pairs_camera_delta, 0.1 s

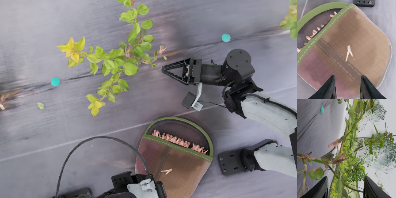R 52 -79 695, -99 -11 12, -12 -1 -99, 40. L 1 220 661, 64 -11 76, 33 93 -14, 29. Camera 828, 0 -16 -99

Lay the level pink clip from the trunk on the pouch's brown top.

R: rotation rx=+0.1 ry=+0.0 rz=+0.0 grip=-1 | L: position x=+4 y=+0 z=-5 rotation rx=+0.3 ry=+1.5 rz=+0.3 grip=+1
